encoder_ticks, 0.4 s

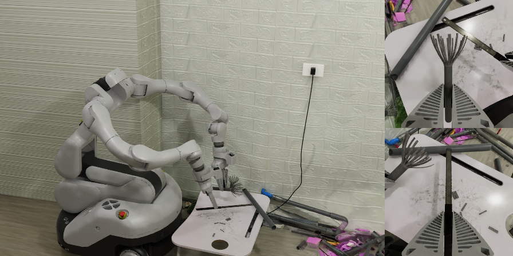R joints 7 -24 -72 -84 106 -59 -50, 543 21 83, 29 19 -94, 53 -85 -1, 16. L joints -27 47 95 -84 -117 61 31, 539 192 94, 14 -11 -98, -38 -92 5, 16. Camera 1166 -2169 1462, -30 87 -38, 95 32 0
2129,1772,1226,1091,3256,1376,1481,16,1735,2588,3127,1095,720,2739,2396,16

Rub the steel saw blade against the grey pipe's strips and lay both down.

2157,1856,1070,1108,3438,1681,1325,10,1755,2640,3157,1094,490,2661,2619,0
